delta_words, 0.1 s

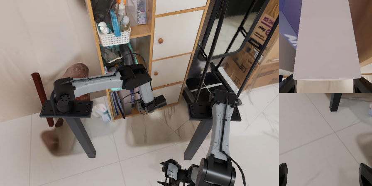R 109 1010 268, -83 50 25, 23 -10 97, 86. L 19 1039 722, -21 67 72, 96 0 27, 67. Camera 1206, 0 80 61, 100 0 0

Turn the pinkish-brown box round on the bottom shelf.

R right 0 tipaway 0 close 1 L left 1 down 3 away 3 tipnear 1 close 1
